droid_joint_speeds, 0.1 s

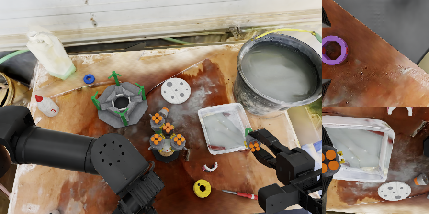R joints 64 -34 -40 -156 38 5 51, 319 -298 150, 69 18 -70, 69 15 71, 42. L joints -81 29 -103 -127 -24 -38 -85, 188 54 55, 1 1 -100, 78 62 1, 74. Camera 155 -5 761, 44 -3 -90, -7 -100 0

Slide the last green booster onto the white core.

[-0.64, -0.46, 0.19, 0.00, -0.62, 0.49, 0.52, 1.00, -0.22, -0.03, -0.18, -0.04, -0.01, 0.10, 0.23, 0.31]
